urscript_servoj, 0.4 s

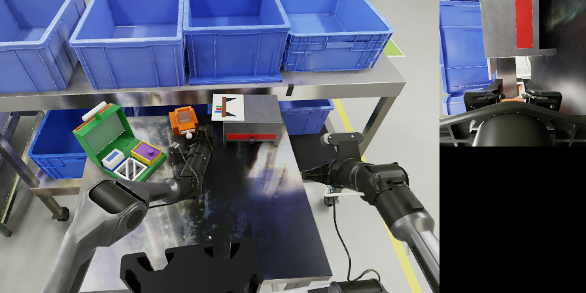R joints -4 54 -40 -2 39 1, 262 -323 169, 66 -6 -75, 8 100 -1, 0. L joints -43 136 -84 -30 -47 -70, 509 -61 76, 93 -36 -10, -8 6 -100, 32. Camera -116 -6 739, 65 -9 -76, -14 -99 0
servoj([-0.0638, 0.9366, -0.7026, -0.0285, 0.6878, 0.0207]) # right
rq_move(255) # right
servoj([-0.7488, 2.3817, -1.4604, -0.5175, -0.8259, -1.2185]) # left
rq_move(160) # left

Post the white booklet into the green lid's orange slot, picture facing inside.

servoj([-0.0603, 0.9733, -0.6961, -0.0304, 0.6687, 0.0340]) # right
servoj([-0.7568, 2.3165, -1.4557, -0.5050, -0.8632, -1.2270]) # left
rq_move(157) # left
